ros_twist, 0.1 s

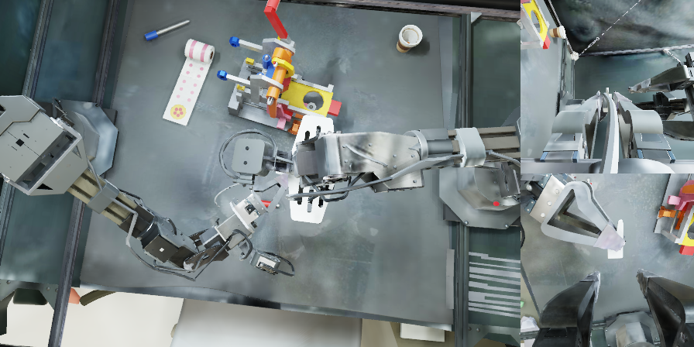R -69 -46 256, 8 4 -100, 100 -5 8, 37. L -66 -18 216, 66 -75 5, -9 -1 100, 10. Camera -196 22 919, 19 1 -98, 9 -100 1

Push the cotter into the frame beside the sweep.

right_twist: {linear: {x: 0.000, y: 0.000, z: 0.000}, angular: {x: -0.01, y: 0.00, z: -0.05}}
right_gripper: {position: 0.038}
left_twist: {linear: {x: -0.021, y: 0.016, z: -0.002}, angular: {x: -0.55, y: 0.31, z: 0.14}}
left_gripper: {position: 0.000}
